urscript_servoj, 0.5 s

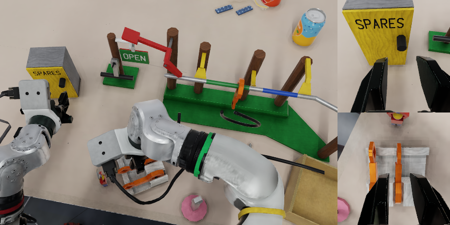R joints -96 -23 77 6 23 41 72, 246 56 78, -15 23 -96, 83 56 1, 23. L joints -19 29 21 -32 -58 69 39, 344 254 106, 87 24 -42, 27 -96 0, 32. Camera 75 -59 662, 45 10 -89, 22 -97 0
servoj([-1.6696, -0.4030, 1.3511, 0.1131, 0.4055, 0.7082, 1.2644]) # right
rq_move(184) # right
servoj([-0.3270, 0.5136, 0.3639, -0.5656, -1.0101, 1.2081, 0.6824]) # left
rq_move(157) # left

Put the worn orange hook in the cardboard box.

servoj([-1.5956, -0.3834, 1.3841, 0.1209, 0.3778, 0.6897, 1.1883]) # right
rq_move(180) # right
rq_move(156) # left
